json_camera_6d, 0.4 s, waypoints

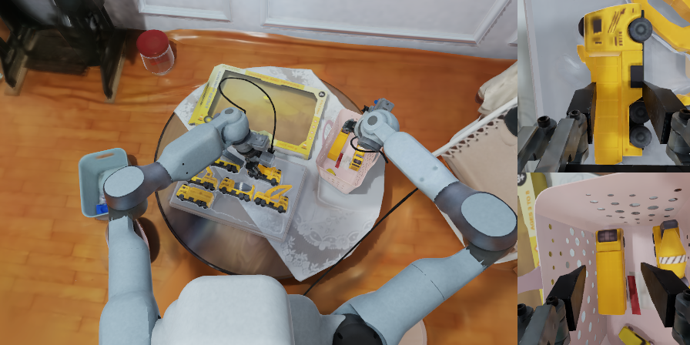R 322 -139 1236, 1 -7 100, 86 50 3, 48. L 18 -3 1291, 32 46 83, -39 86 -33, 37. Camera 1254, 0 -36 -93
{"right": {"position": [0.322, -0.139, 1.236], "rotation": [0.505, -0.861, -0.061, 0.863, 0.504, 0.029], "gripper": 0.048}, "left": {"position": [0.018, -0.003, 1.291], "rotation": [0.867, 0.218, -0.449, -0.386, 0.863, -0.327], "gripper": 0.037}}

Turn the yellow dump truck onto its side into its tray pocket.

{"right": {"position": [0.322, -0.139, 1.236], "rotation": [0.504, -0.861, -0.061, 0.863, 0.504, 0.029], "gripper": 0.048}, "left": {"position": [0.019, 0.000, 1.296], "rotation": [0.866, 0.222, -0.448, -0.390, 0.861, -0.328], "gripper": 0.024}}
